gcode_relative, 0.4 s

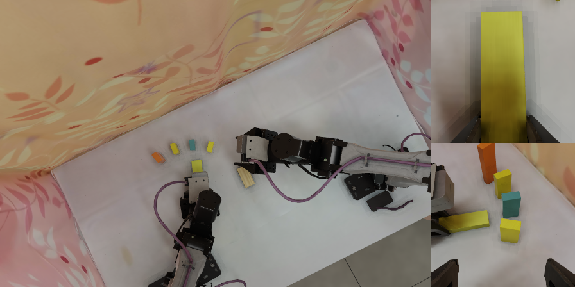R 239 13 143, 43 70 -57, 85 -53 -1, 60. L 200 157 14, 50 -22 -84, -38 -92 1, 28. Camera 221 89 1227, 6 -3 -100, -47 -88 0

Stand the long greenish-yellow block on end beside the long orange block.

T1 G91 G1 X-4.4 Y-0.1 Z-5.6 A-0.2 B0.2 C9.5 S60.0
T2 G91 G1 X0.0 Y0.0 Z0.0 A0.0 B0.0 C0.0 S15.8
